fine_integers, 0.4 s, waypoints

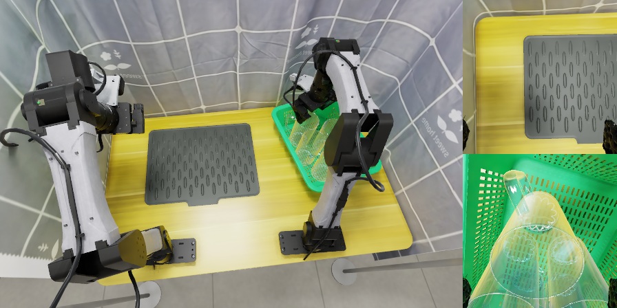R 378 -265 172, -1 -2 -100, 50 -86 1, 94. L 274 271 326, 48 -1 -88, -2 -100 0, 94. Camera -93 28 839, 45 -3 -89, -7 -100 0
37782,-26522,17211,30186,8170,-265,9400,27427,27081,32585,30372,-254,7837,9400

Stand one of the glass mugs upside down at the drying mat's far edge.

37523,-26500,12094,30221,8049,-205,9400,27426,27080,32586,30372,-254,7838,9400
